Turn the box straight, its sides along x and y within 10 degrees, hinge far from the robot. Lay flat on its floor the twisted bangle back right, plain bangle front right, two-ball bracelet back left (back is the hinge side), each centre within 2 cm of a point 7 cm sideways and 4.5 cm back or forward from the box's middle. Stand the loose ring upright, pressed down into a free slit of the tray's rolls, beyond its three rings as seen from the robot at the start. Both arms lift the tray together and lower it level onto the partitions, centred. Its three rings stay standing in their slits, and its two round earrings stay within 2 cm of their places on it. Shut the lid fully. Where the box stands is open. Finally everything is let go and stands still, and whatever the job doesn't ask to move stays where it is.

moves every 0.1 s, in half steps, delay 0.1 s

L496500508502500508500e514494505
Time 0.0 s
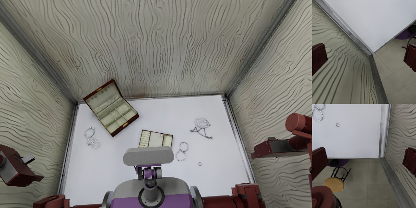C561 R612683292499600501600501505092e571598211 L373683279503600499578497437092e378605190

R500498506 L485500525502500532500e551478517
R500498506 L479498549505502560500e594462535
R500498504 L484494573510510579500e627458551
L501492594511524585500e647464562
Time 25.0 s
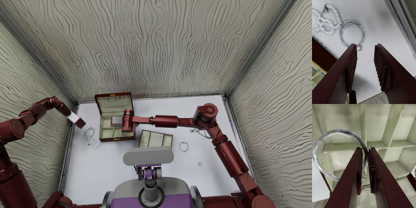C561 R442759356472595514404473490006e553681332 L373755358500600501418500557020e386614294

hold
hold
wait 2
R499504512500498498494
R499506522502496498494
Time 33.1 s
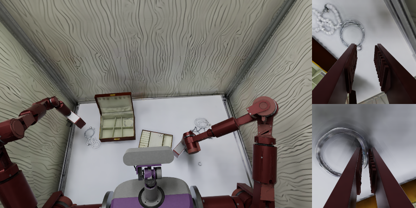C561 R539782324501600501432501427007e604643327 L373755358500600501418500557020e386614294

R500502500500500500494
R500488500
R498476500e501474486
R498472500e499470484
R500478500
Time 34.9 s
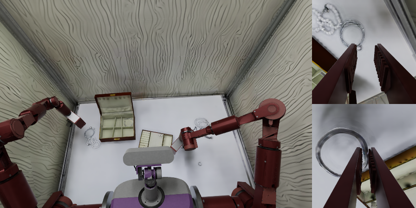C561 R532772328500600503431502428006e601637324 L373755358500600501418500557020e386614294

R358486570511516511494e426552534
R334480567509518513494e414564533
R318478560509524515494e402574531
R315476548505530516494e397580522
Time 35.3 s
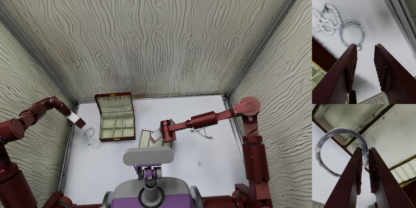C561 R499768344492599512421501439006e585649330 L373755358500600501418500557020e386614294

R322474534499532518494e397584512
R337478519493536518494e400584502
R359484506489538513494e404582493
R384490496485536509494e411576485
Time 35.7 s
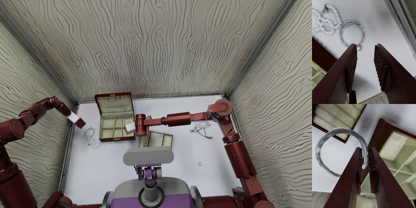C561 R463762352483598514408490462006e564666333 L373755358500600501418500557020e386614294

R408498489484534507494e425564482
R433504486484530505494e441550481
R455506483488522503494e457536484
R475504489492512502494e476520491
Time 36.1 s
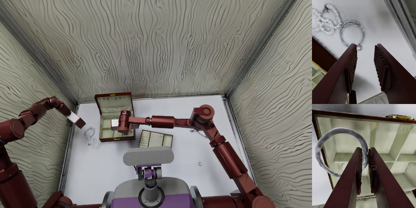C561 R445761350481598508402482487006e549679329 L373755358500600501418500557020e386614294

R490502495e490508495
hold
hold
hold
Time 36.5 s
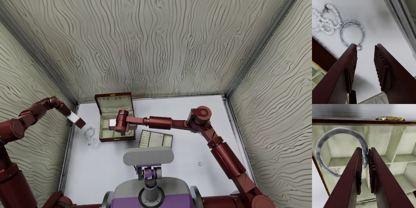C561 R443762349481598506402482492006e546681328 L373755358500600501418500557020e386614294

hold
R500510504504494498494
R501520510506490498494
R504524504504494498494
R504524500
R504524498e506528502
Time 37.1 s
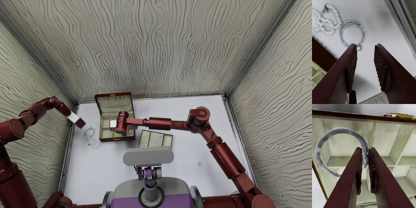C561 R444766351482598508402484486006e546683328 L373755358500600501418500557020e386614294

R502522498e506532504
R500524498
R500524498
R500524498
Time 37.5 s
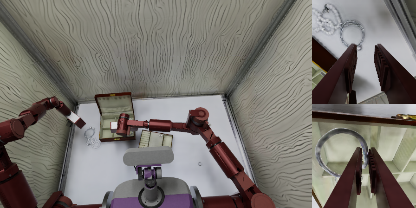C561 R444771350482598508402484486006e546688328 L373755358500600501418500557020e386614294

R500524500
R500524500
R500524500e502532500
R500520500e502532498
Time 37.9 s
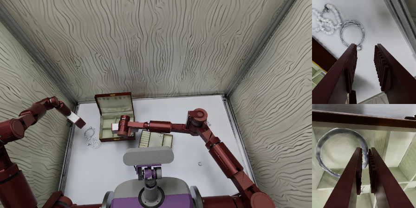C561 R444776350482598509402484486006e546691328 L373755358500600501418500557020e386614294

R500516498
R500512500
R500512500
R502508500500500500514
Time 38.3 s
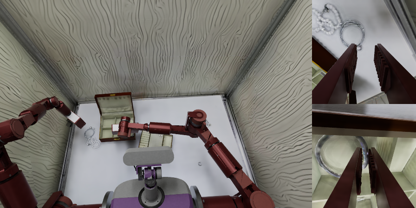C561 R444779350482598508402484486006e546695328 L373755358500600501418500557020e386614294

R504502500500500500506e506516500
R504490498e508512502
R504478496
R506474502
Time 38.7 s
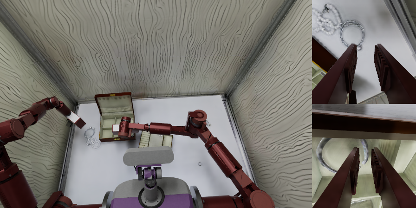C561 R444778350482598508402484486013e547697328 L373755358500600501418500557020e386614294

R508474504
R508474502
R508474502
R508474502
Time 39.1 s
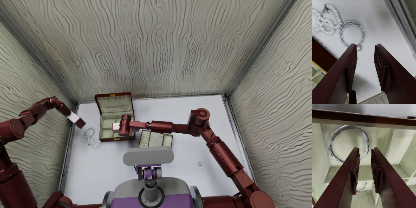C561 R446773350482598509402484486013e549694329 L373755358500600501418500557020e386614294

R506474500500500500520e510500505
R504474494500500500520e508502504
R504474492
R504474494
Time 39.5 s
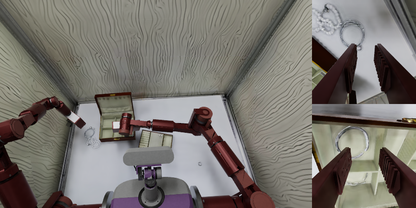C561 R447767350482598508402484486032e550693330 L373755358500600501418500557020e386614294

R502476496
R500488498
hold
hold
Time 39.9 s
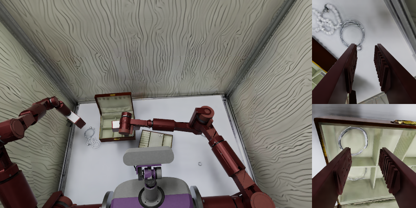C561 R447763349482598509402484486032e551690331 L373755358500600501418500557020e386614294

hold
R504496496502494500500e510490505
R519486485508476500500e527460514
R546482471512456497500e551422519
R583488457511444491500e567390516
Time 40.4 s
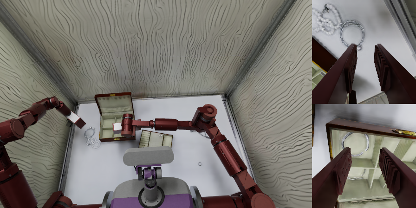C561 R451761346482598510405485472032e555684332 L373755358500600501418500557020e386614294

R627502449507442482500e582366507
R667514443501446478500e589356491
R692518441495456478500e589360477
R689514449491472479500e582378467
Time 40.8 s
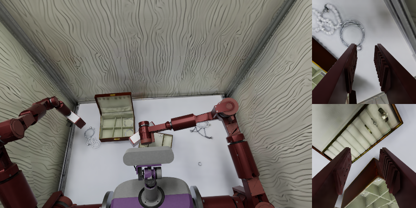C561 R480763333491599505424497435032e572658332 L373755358500600501418500557020e386614294

R657506457491484483500e562406465
R596502473493492490500e536444474
R535500492e513480491
R506500500
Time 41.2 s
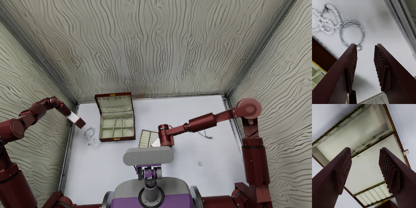C561 R508765325501600498432500426032e584640326 L373755358500600501418500557020e386614294

hold
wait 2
R512502493500498498500e498490494
R548512473494494494500e499468482
R595520451489494487500e500444466
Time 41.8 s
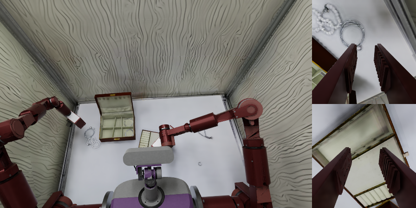C561 R510766323502600497433499425032e584637325 L373755358500600501418500557020e386614294

R634520439485498483500e501426450
R660514437485502481500e502416436
R670502441487510483500e502414426
R659492447489518487500e502420422
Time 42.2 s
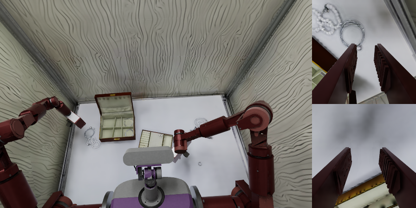C561 R541769310514598486434499425032e584623314 L373755358500600501418500557020e386614294

R637484458495522490500e500432426
R602484470498520494500e499450438
R559488483500512496500e500470462
R522494495e501488486
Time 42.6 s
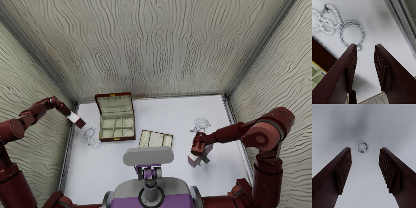C561 R566767301518596479424500435032e585610300 L373755358500600501418500557020e386614294

hold
hold
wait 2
L502504502500504500500e502504504
L510516503500512500500e507510512
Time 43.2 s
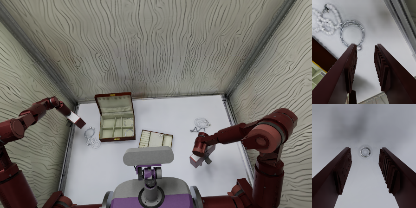C561 R568766300518596479424500435032e585609299 L373755358500600501418500557020e387615295

L516532505500522500500e515518523
L520546505498530498500e520524531
L522554503498534500500e522530535
L522554503500534500500e524528533
